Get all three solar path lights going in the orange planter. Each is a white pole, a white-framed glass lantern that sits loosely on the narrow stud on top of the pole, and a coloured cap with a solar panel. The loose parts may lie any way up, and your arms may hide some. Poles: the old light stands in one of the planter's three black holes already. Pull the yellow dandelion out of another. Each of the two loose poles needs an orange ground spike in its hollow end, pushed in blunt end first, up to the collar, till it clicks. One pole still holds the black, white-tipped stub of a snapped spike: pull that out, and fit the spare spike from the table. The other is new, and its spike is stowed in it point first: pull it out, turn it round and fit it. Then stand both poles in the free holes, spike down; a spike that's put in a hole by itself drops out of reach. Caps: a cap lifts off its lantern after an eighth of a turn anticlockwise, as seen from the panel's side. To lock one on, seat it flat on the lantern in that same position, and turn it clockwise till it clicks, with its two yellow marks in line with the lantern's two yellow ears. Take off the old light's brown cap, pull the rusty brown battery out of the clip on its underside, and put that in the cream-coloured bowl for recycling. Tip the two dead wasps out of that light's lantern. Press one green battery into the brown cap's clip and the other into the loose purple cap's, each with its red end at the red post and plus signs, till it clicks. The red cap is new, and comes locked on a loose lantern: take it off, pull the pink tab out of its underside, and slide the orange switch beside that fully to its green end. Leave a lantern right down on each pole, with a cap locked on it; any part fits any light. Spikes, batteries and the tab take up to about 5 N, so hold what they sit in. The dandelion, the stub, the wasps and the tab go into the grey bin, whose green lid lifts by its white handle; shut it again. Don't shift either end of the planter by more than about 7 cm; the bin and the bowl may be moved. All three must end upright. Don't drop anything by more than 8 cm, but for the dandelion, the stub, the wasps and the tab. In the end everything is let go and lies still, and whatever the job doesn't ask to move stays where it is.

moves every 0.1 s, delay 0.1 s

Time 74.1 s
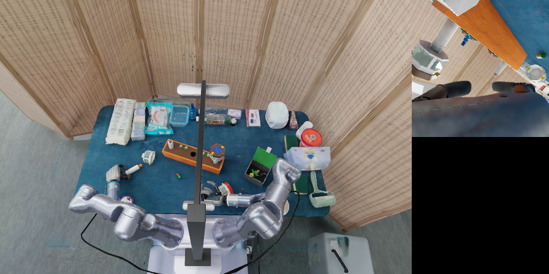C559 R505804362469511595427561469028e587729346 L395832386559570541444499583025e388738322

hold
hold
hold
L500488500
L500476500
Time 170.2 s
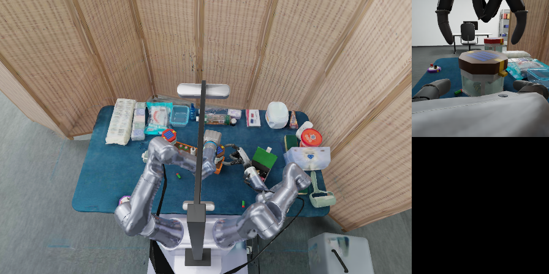C559 R530790396401500515515500599087e595728340 L517775398526597496514501599091e469681342

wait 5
R495501501 L501505500500501500500
R490502501 L501510500
R488501501 L501512499
R489500501 L500510500
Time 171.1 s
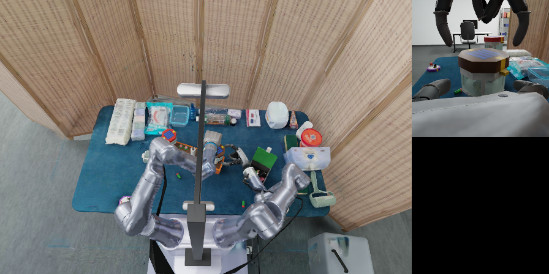C559 R528791396401501515515500599087e594729340 L518777398526596496515500599091e470683343

R491500502 L500508500
R492500501 L500507501
R493501501 L501506501
R494501502 L500506501
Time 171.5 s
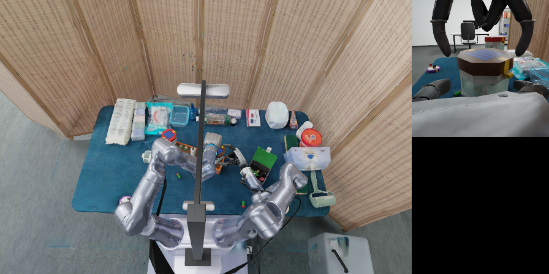C559 R525792396401501515515500599087e593731341 L518781398526597496515500599091e472685344

R494500502 L500506500
R493500502 L500507500
R495499502 L500504501
R498499502
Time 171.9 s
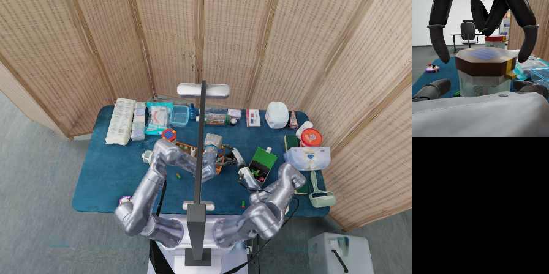C559 R523793396401501515515500599087e592732342 L519783398526597496515500599091e473687344

hold
hold
R499499501501500501460 L500500501500500500460
R499499501501500501460 L500500500500500500460
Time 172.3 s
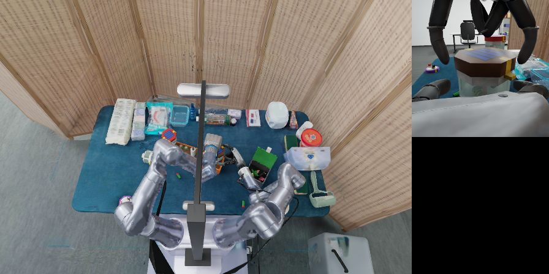C559 R523793397401501515515500599080e592732342 L519783398526597496515500599083e473687344

R500499500500500500460 L500500500500500500460
R499499499500500500460 L500500499500500500460
R499499499500500500460 L500500499500500500460
R499499500500500501460 L500500500500500500460
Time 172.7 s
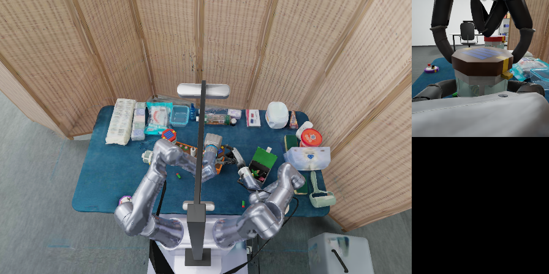C559 R523793397401501515515500599069e591732342 L519783398526597496515500599073e473687344

hold
hold
hold
hold
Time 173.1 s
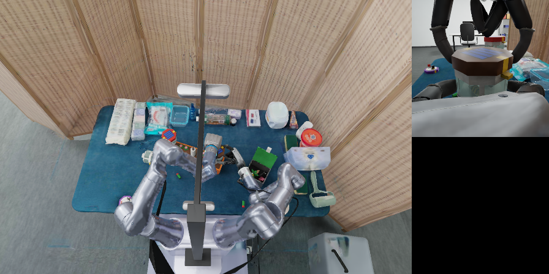C559 R523793397401500515515500599069e591733342 L519783398526597496515500599073e473687344

R499499499500502500490 L500500499500493500490
R499499499500504500490 L500500499501486500490
R499499499500506501490 L501500499501484500490
R500499499500506501490 L502500499501484501490
R500499499499506501490 L502500499500484500490
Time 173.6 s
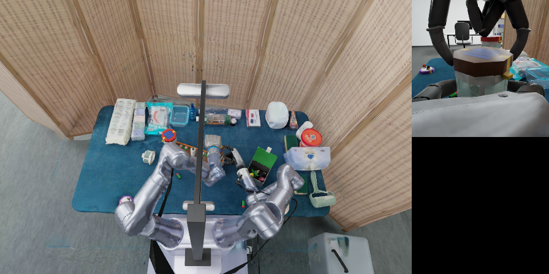C559 R522793397402501519519499598069e591735341 L518783398526597501499500600073e478690342

R500499499499506500490 L502500499500484500490
R499499499500506500490 L502500499501483500490
R500499499500506501490 L502500499501483499490
R500499499500506501490 L502501499501484499490
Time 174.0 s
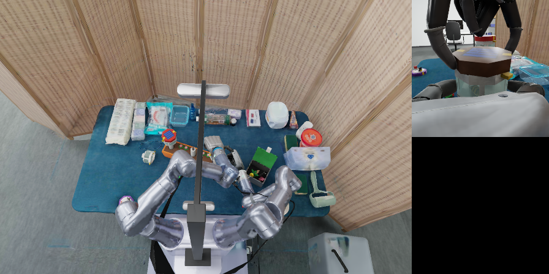C559 R522793397404501527527500596069e590738340 L518783398524597507476499597073e486696338

R499499499500506500490 L502500499501484500490
R500499499500503501490 L502500499500490500490
L502501499500496499490
L501497500
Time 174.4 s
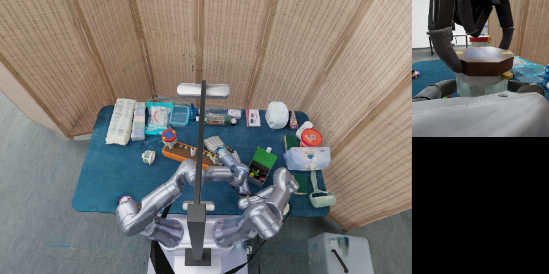C559 R522793396406500534534500594069e588742340 L519783398522597513457498590073e493706334

L501493500
L501488500
L502486500
L502487500
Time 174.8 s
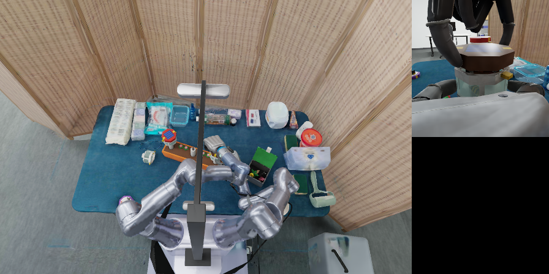C559 R522792396406500534534500594069e588742340 L519780398522597513457498590073e493704334

L502492499
L501493499
L501493499
L501491500
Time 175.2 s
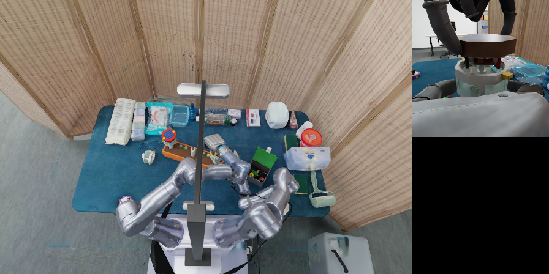C559 R522792396406500534534500594069e588742340 L519778398522597513456498590073e492703333

L501492499
L501492499
L502495499
L502498499
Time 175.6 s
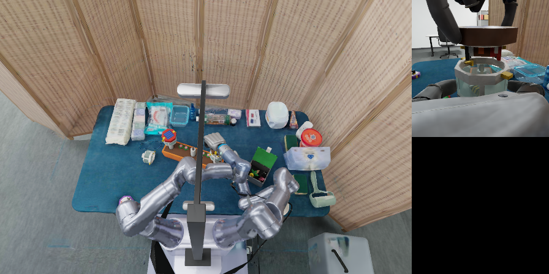C559 R522792396406500534534500594069e588742340 L519775398522597513457498590073e492701333

L501499499
hold
hold
hold
